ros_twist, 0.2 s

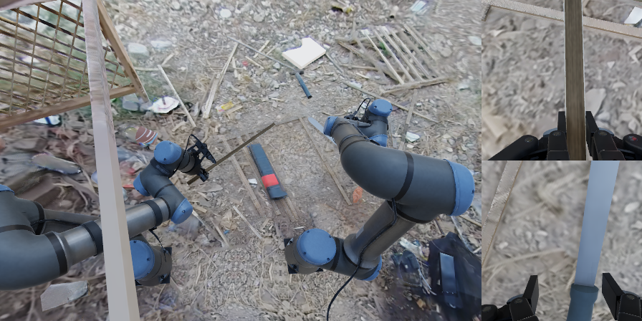R 445 -603 70, 1 0 -100, 67 -74 0, 62. L 346 85 129, 20 -27 -94, -82 -58 0, 19. Camera -126 -45 1092, 47 -3 -88, -7 -100 -1

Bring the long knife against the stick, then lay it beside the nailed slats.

right_twist: {linear: {x: -0.116, y: -0.148, z: -0.036}, angular: {x: -0.01, y: -0.01, z: -0.48}}
right_gripper: {position: 0.062}
left_twist: {linear: {x: 0.000, y: 0.000, z: 0.000}, angular: {x: 0.00, y: 0.00, z: 0.00}}
left_gripper: {position: 0.000}
